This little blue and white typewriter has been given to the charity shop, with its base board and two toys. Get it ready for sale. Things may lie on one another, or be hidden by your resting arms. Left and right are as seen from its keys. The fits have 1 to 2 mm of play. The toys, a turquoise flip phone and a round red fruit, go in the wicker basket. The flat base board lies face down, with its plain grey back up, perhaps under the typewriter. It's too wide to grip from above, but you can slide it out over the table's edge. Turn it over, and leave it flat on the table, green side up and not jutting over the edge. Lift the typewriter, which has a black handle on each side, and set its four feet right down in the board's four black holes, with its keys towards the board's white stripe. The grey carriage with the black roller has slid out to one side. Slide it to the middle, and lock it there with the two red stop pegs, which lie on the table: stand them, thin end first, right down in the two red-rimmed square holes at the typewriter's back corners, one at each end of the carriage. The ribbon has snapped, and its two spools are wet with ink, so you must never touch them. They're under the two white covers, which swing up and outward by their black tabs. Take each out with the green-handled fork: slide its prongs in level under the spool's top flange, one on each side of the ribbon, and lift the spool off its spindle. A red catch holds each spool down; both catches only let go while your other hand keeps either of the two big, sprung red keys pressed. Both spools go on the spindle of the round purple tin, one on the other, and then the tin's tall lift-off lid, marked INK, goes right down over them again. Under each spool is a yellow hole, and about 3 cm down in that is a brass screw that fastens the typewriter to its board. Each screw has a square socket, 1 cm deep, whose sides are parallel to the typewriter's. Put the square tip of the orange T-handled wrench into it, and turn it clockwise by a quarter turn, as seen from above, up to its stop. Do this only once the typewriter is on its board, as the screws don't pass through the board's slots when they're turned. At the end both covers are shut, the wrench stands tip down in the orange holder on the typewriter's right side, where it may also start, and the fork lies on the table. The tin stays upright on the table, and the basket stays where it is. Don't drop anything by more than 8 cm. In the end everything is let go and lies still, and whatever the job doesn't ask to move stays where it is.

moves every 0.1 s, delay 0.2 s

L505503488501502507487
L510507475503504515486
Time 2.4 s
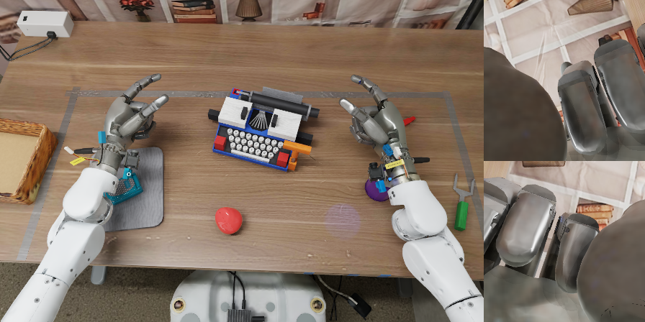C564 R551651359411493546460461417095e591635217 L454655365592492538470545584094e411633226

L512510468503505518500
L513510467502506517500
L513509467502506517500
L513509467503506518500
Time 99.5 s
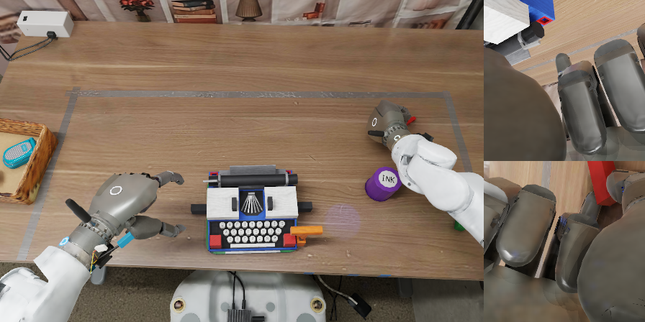C564 R596693367576550542548501412010e604616240 L463661303531594515491488599078e412630175

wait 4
R499483499
R498466499499500501492
R493449502500501506492
R489442503500502509492
R484439502500503512492
R480438501499504515492
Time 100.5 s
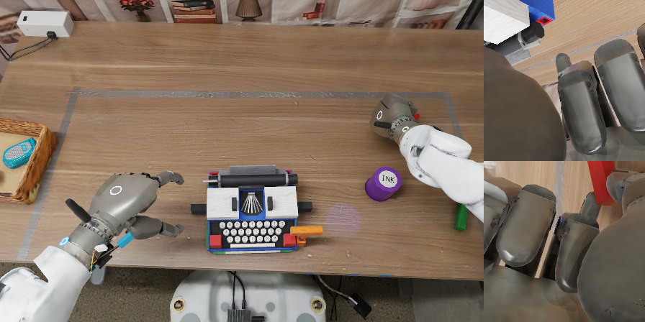C564 R593680364573557538546500411010e608611239 L463661303531594515491488599078e412630175

R478438500499505516492
R477439500500505515492
R474454498500504514492
R472468496500503513492
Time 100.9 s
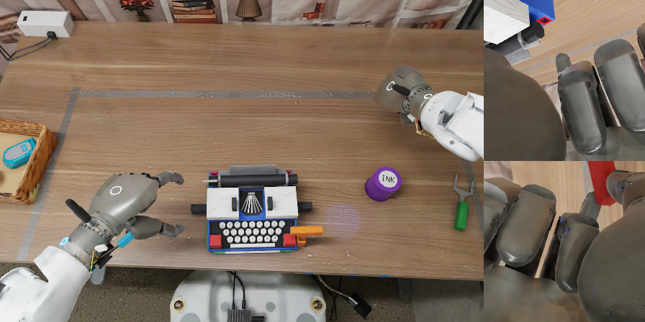C564 R583659361560574530539506408010e611607239 L463661303531594515491488599078e412630175

R475478495499503511492
R472487493499503510492
R468492493499503510492
R464496490499503511492
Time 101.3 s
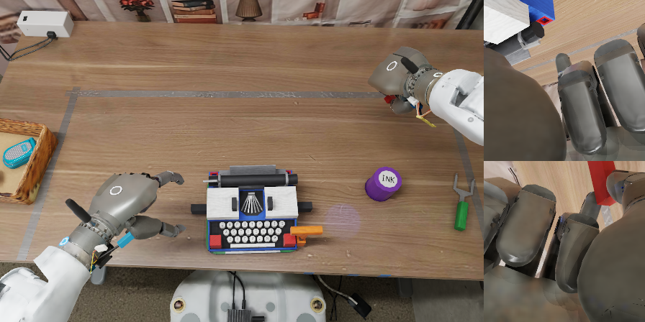C564 R572650359548584526533510406010e611607239 L463661303531594515491488599078e412630175

R477496494500502507492
R477497494499502507492
R471497493498503510492
R464496491498503511492
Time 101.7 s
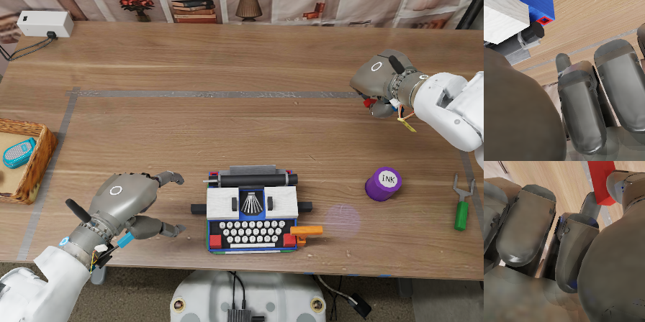C564 R561650355539590522529511405010e608612238 L463661303531594515491488599078e412630175

R477497494499502507492
R476497493500502508492
R471497492499503510492
R463498489498503511492
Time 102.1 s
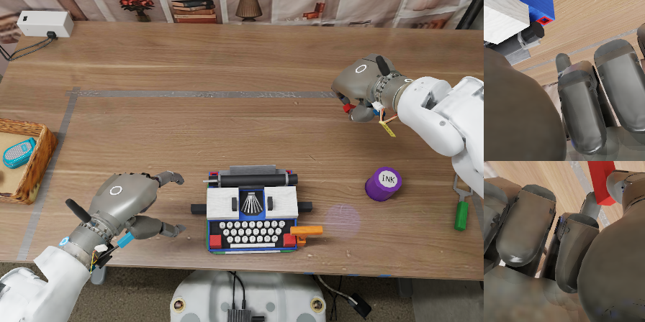C564 R550650352528594519524513404010e604616238 L463661303531594515491488599078e412630175

R475498493499502507492
R475498492499501508492
R470498491498503510492
R464498489498503511492
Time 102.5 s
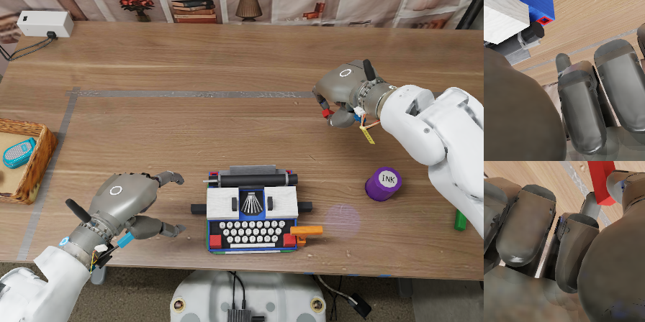C564 R538650348516597516519513403010e600621237 L463661303531594515491488599078e412630175

R475499492499501507492
R475500492499501507492
R470498492498503510492
R463498488498503511493
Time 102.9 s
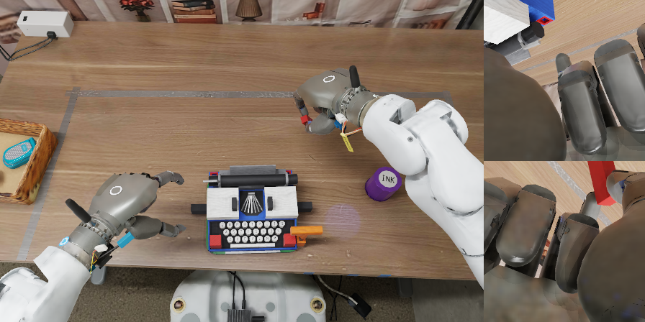C564 R528650345505599513514513402010e595626236 L463661303531594515491488599078e412630175

R475499492499502507493
R474499491498501508493e491506498
R470498491498503510493e488508497
R463499489498503511493
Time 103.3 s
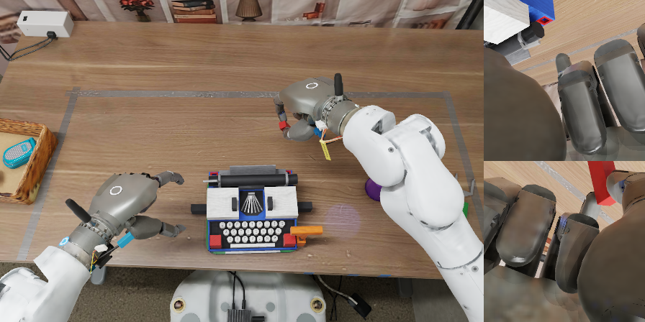C564 R516650341492599510509511401010e589630234 L463661303531594515491488599078e412630175

R473500491499501507493
R474500491499501507493
R470498491498503510493
R463499487497502512493
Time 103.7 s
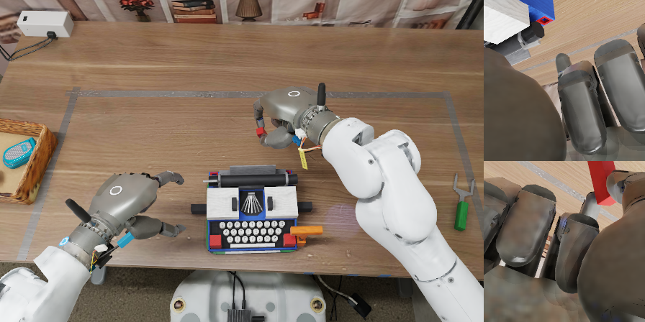C564 R505650338481598509504510401010e583634232 L463661303531594515491488599078e412630175

R475500491498501507493
R476503492498502508493
R470504492498504511493
R467508488497503511493
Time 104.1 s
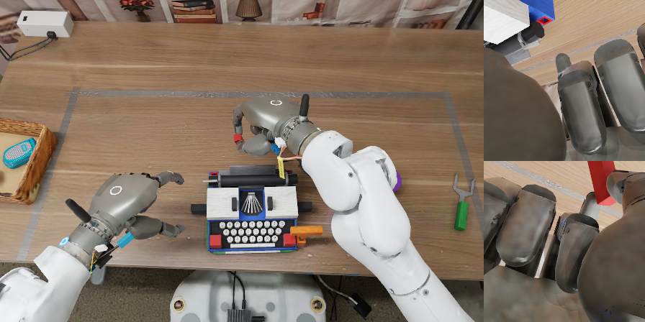C564 R493649334468594507500508400010e576638229 L463661303531594515491488599078e412630175

R475514489497502509493
R483517492498502507493
R488517493498502505493
R491512494499501504493
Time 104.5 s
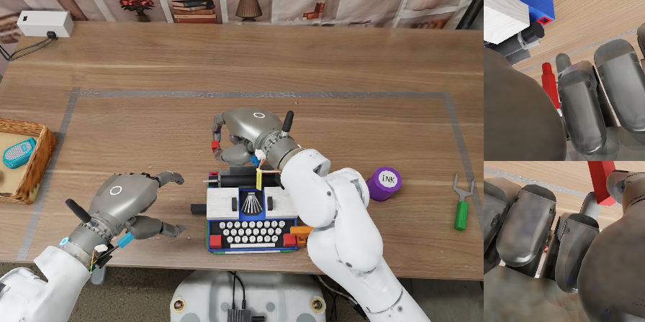C564 R483654331456589506495505400010e570641223 L463661303531594515491488599078e412630175

R495510497
R499510498
R500509499
R500508499
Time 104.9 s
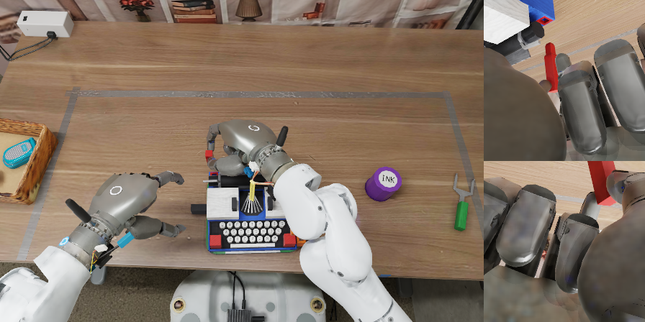C564 R480658329453588506494504400010e569642219 L463661303531594515491488599078e412630175

R500508499499500501493
R500508499
R502507500
R502504501
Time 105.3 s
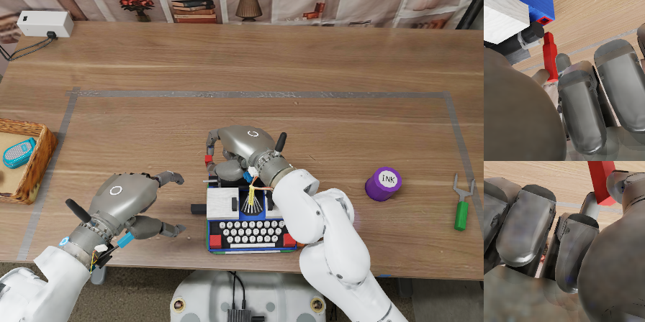C564 R480662328452587505495503400010e569642218 L463661303531594515491488599078e412630175

R502502502
R502500502
R502499502
R502499502
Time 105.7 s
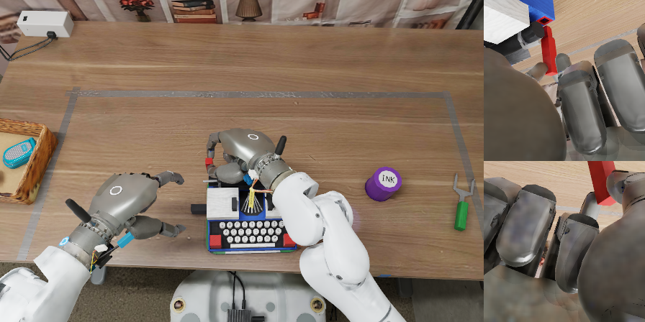C564 R480663327452587505495503400010e569642217 L463661303531594515491488599078e412630175

R501498502
R501498502
R500499502
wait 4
R502503499
R503506498500499501493
R502506497
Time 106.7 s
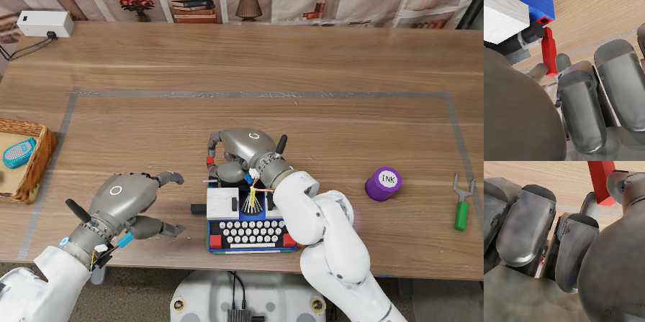C564 R480663328452587506494503400010e569642217 L463661303531594515491488599078e412630175

R502505498
R501502499
R501504499
R501507499
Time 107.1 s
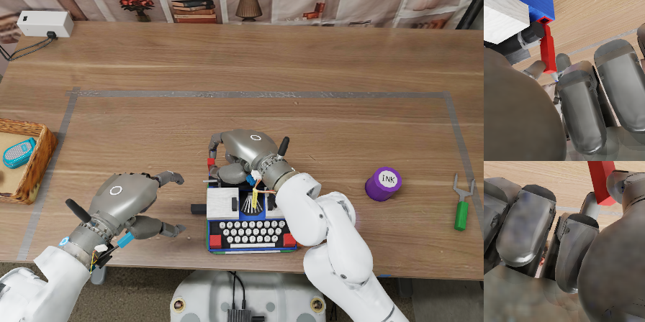C564 R481664328451587505495503400010e570642217 L463661303531594515491488599078e412630175

R500507499
R500507499
R500507499
R500506498
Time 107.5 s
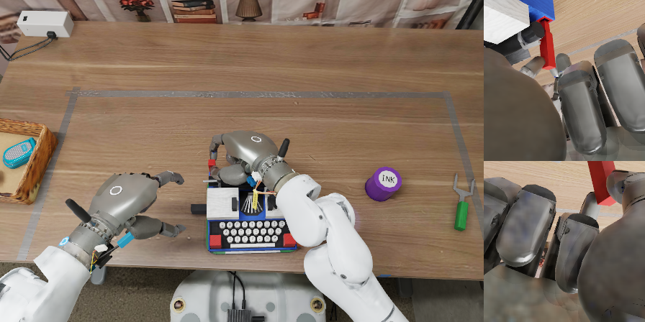C564 R481666328451587505495503400010e570642216 L463661303531594515491488599078e412630175

R500504498
R499502499
R499501499
hold
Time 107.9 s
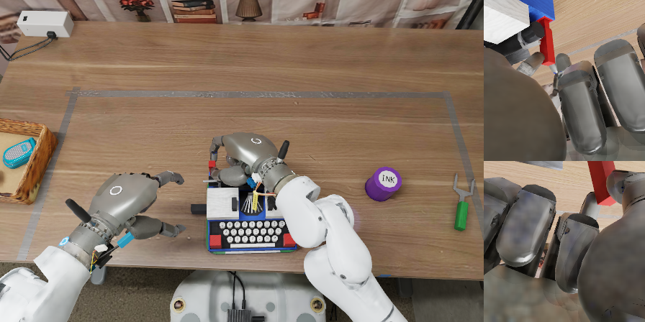C564 R481667328451587505495503400010e570642216 L463661303531594515491488599078e412630175

hold
hold
R500503499
R500505499
R500504499500500500514
R500502499500500500513
R500501499500500500508
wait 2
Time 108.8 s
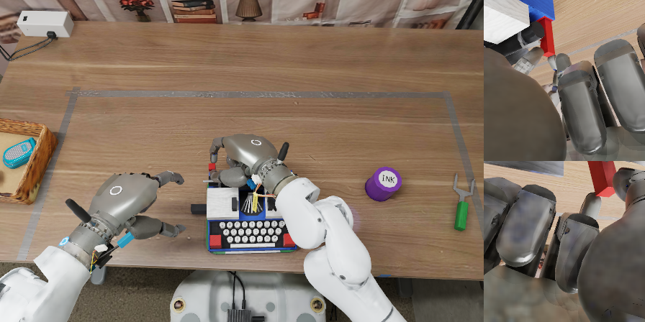C564 R481668328451587505495503400017e570642216 L463661303531594515491488599078e412630175

hold
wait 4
R508490499500500502500
R517479499500499503500
R530481501500500504481
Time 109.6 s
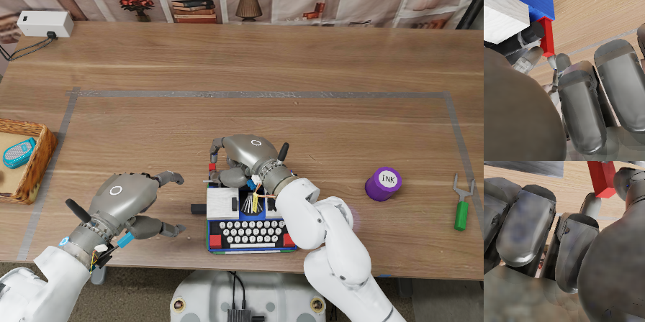C564 R481667327450586504496502400018e572642215 L463661303531594515491488599078e412630175

R538488501501500506481
R536496500500500505500
R538499501500501504500
R538499500500500505500
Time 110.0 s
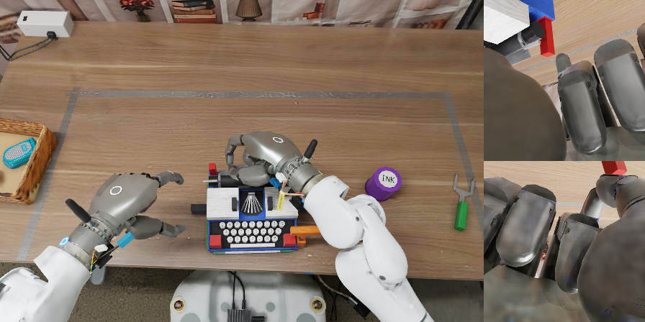C564 R493662326443582503497502400000e578641211 L463661303531594515491488599078e412630175

R543502500500500505500
R530503502
R530503502499501502500
R533500498499499505500
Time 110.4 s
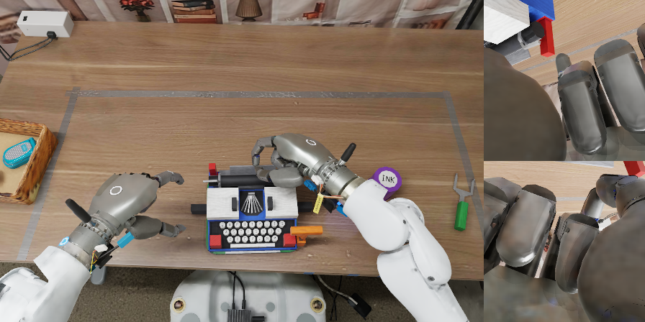C564 R506662325438579503498502400000e586638206 L463661303531594515491488599078e412630175

R543503500500500505500
R530504502
R528509501499501503500
R530512499499499506500
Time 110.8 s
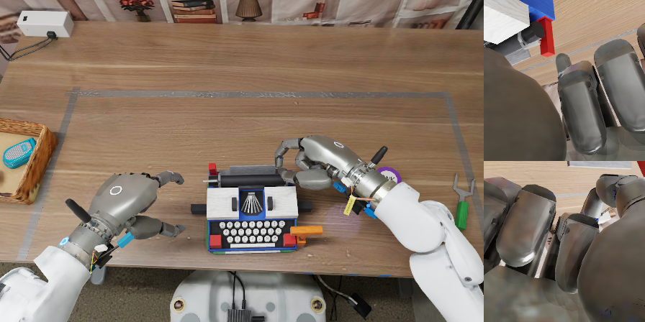C564 R517662324433574501500501400000e590636204 L463661303531594515491488599078e412630175

R534516501499500505500e513493501
R529522501499501505500e509495504
R521524500500500504500
R517525500499500504500
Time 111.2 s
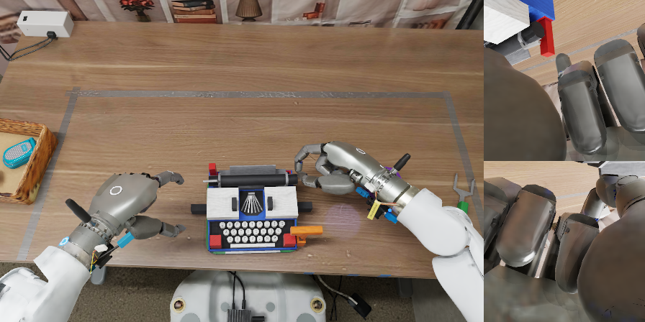C564 R527667323427568500501501400000e593634205 L463661303531594515491488599078e412630175

R513519501499500504500
R509512502
R498504502
R491499502
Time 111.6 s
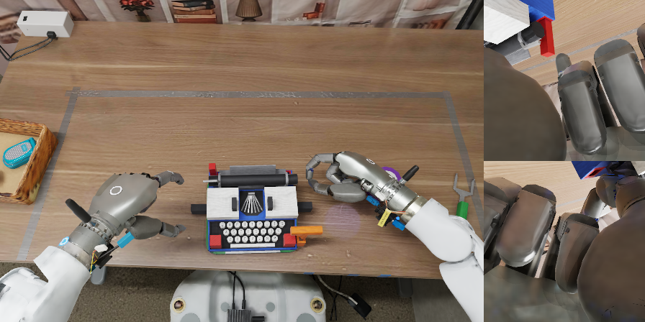C564 R533675322424565499502500400000e593634207 L463661303531594515491488599078e412630175

R489498501
R491498501
R492498501
R492499501
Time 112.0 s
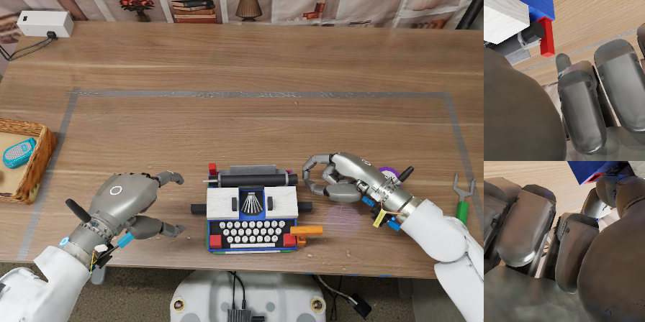C564 R529675323424565499501500400000e592635207 L463661303531594515491488599078e412630175

R491499501
R492499500
R495499500
R498499500
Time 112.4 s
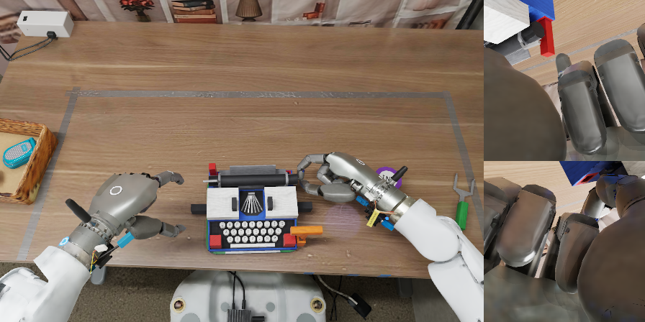C564 R527675323424565499501500400000e592635207 L463661303531594515491488599078e412630175

hold
hold
R512492499498502498500
R526485498497504496500
R524486500499503496500
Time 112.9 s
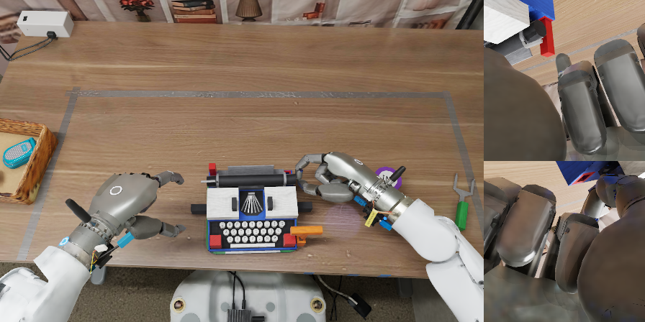C564 R527675322424565498501498400000e592635205 L463661303531594515491488599078e412630175

R525488498497505494536
R530488495494508492536
R526488495496507493520
R527492494496506493500
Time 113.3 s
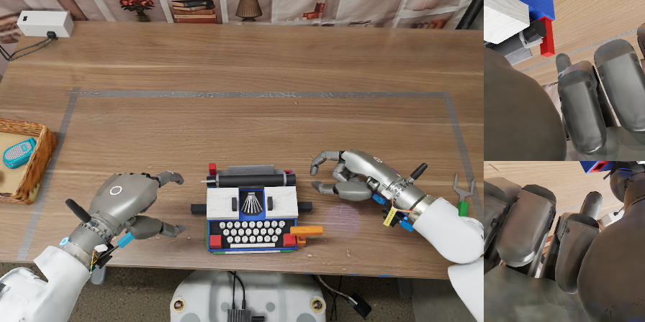C564 R538670321430571500492493401031e597632200 L463661303531594515491488599078e412630175

R532497493495507491500
R534497494495508491500
R533496493495508492500
R535497493494508491500
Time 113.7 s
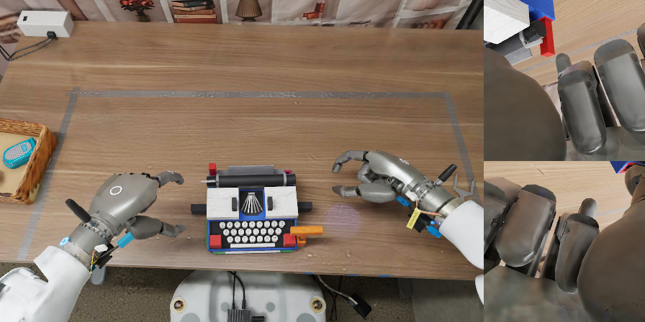C564 R550668319438579501482487403033e601628193 L463661303531594515491488599078e412630175

R534498494495508491500
R534497494495508492500
R535498493494508491500e513485493
R534497494495508491500e513485495
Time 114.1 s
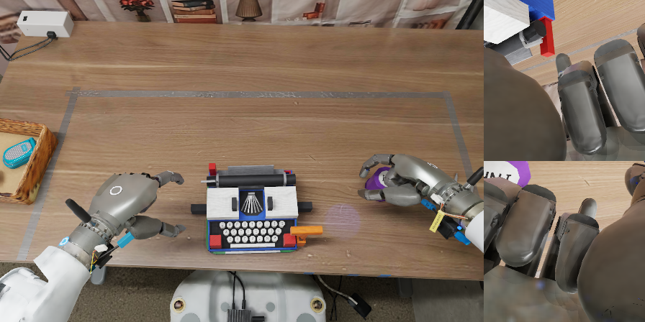C564 R563668316448585501469482407033e605624189 L463661303531594515491488599078e412630175

R534497493495508491500
R535498492494508491500
R533497494495507492500
R533497495495508492500
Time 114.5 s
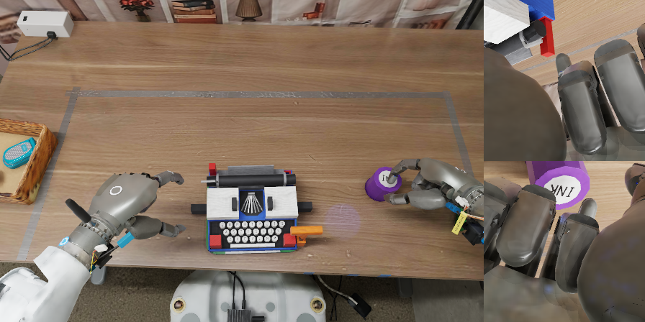C564 R577668313460592498456479413033e609619187 L463661303531594515491488599078e412630175

R535498494494509491500
R532497494495507491500
R532497494495507491500
R535498494494508491500
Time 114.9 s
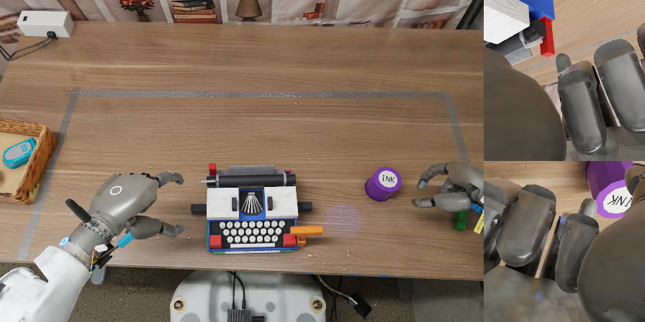C564 R591668310471596495444479420033e613615188 L463661303531594515491488599078e412630175

R532498495494508492500
R532498495495508492500
R534499494494508491500
R533500494494508492500
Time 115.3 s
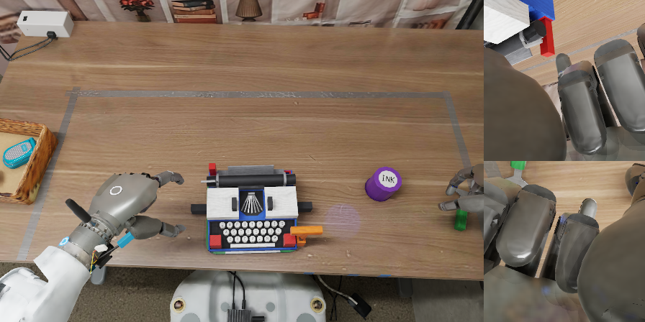C564 R604668308482598489433480429033e617610191 L463661303531594515491488599078e412630175

R533500494494508492500
R534499494494508491500
R532499495495508492500
R533501494494508491500
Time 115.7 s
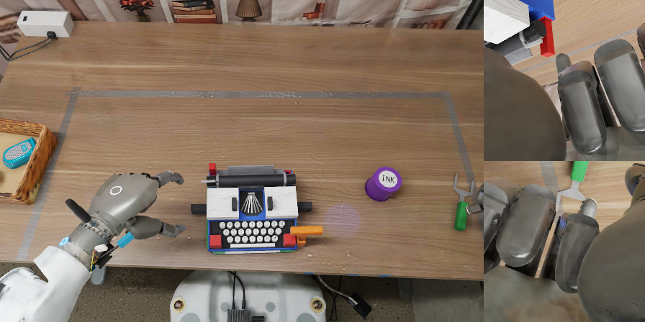C564 R618668305492598482423483439033e621604196 L463661303531594515491488599078e412630175

R535503493493509491500
R530503495494507492500
R527510496494508491500
R526516496494509490500
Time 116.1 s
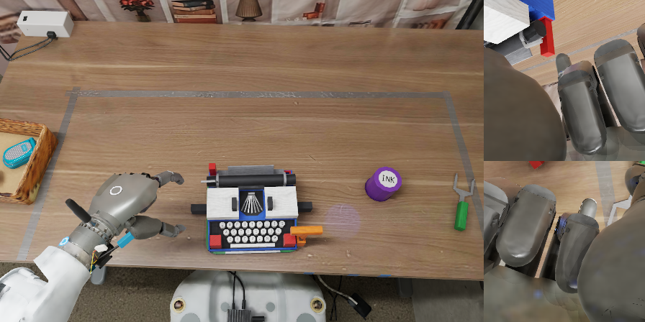C564 R631668302502597474415488449033e623598203 L463661303531594515491488599078e412630175

R521517496494507492500e496509520
R513517497495505494500e493517515
R506519498496505497500
R504516499497504497500
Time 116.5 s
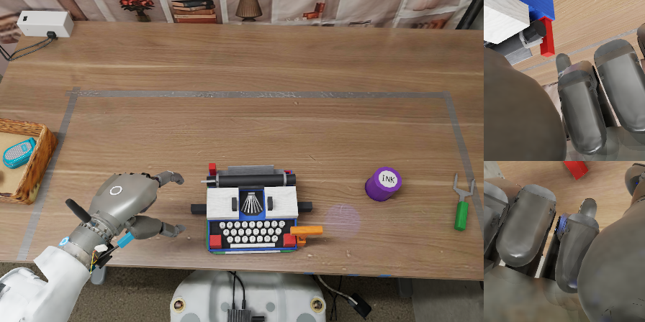C564 R640674300511593466409496459033e623598210 L463661303531594515491488599078e412630175

R505511501498503497500
R503509501499503498500
R503507500499503498500
R503507500e494511504
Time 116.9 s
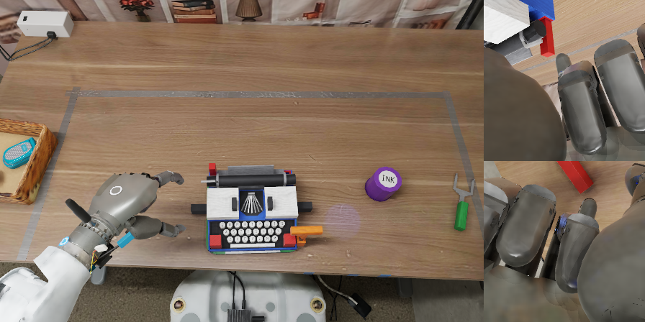C564 R642679300513592463407498463033e621603215 L463661303531594515491488599078e412630175

R503507500499502499500e494512503
R503507499498503499500
R503505500
R501502501
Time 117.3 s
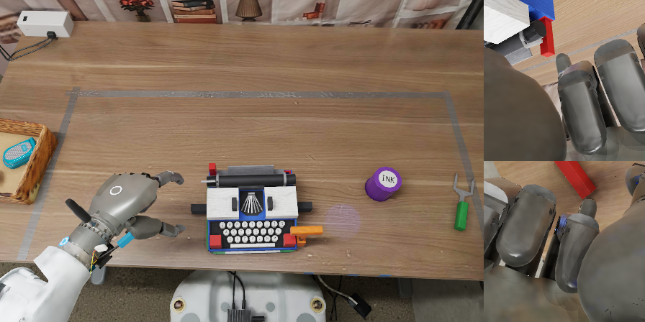C564 R643682299514591460406500466033e619605216 L463661303531594515491488599078e412630175

hold
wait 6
R513505502
R523509503
R521506501
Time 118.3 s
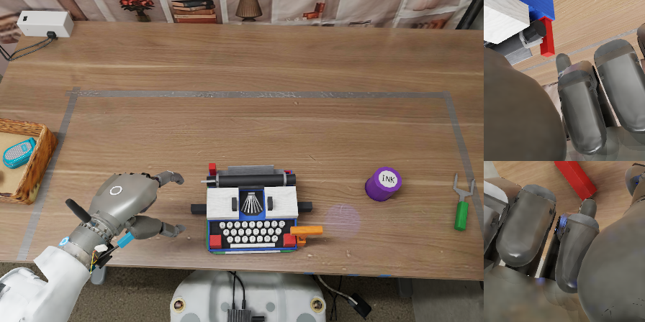C564 R644684300514591460406499466033e619607217 L463661303531594515491488599078e412630175

R517506500500501499500
R515508501
R514509500
R509505501
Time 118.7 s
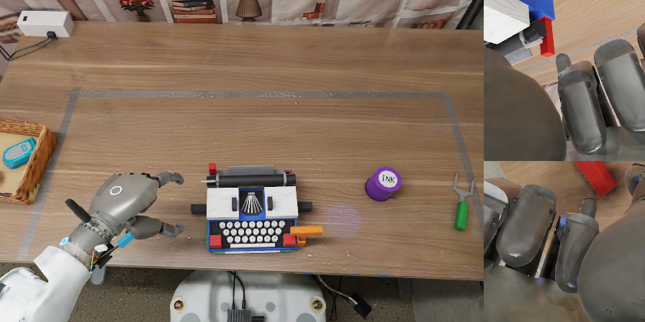C564 R652687301514590460406500467033e618608216 L463661303531594515491488599078e412630175

R505505500
R502507500e494510498
R502507501e494511498
R501508499
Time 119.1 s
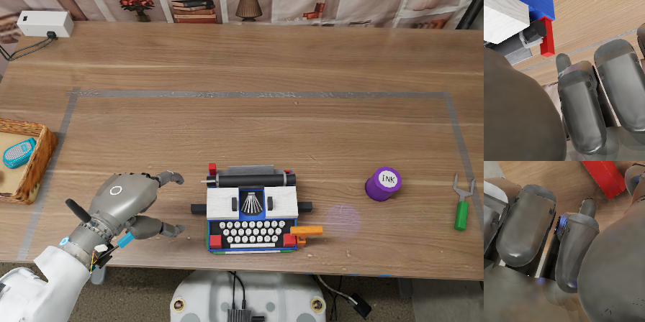C564 R654689301515590460406501466033e616610216 L463661303531594515491488599078e412630175

R502506499
R502505500501500499482
R501505500500500499482
R501504499500500500494
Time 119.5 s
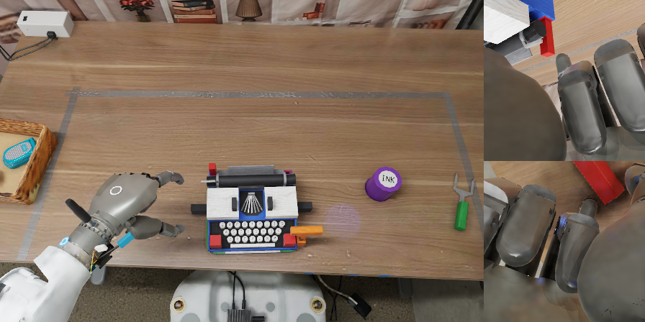C564 R655692301515591460406501467025e615613216 L463661303531594515491488599078e412630175

hold
R501500500500500500483
R500500500500500500483
R500500500500500500493
